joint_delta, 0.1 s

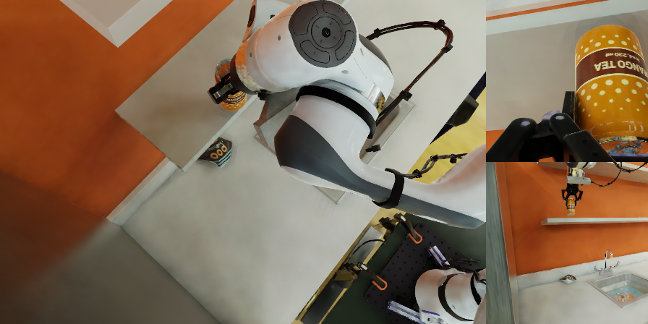R joints 2 11 11 -75 -13 112 21, 706 104 603, 46 -5 -89, 15 99 2, 58. Camera 450 356 1224, 21 -23 -95, -75 -66 0

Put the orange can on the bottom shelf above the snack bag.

R514572497605470461506460
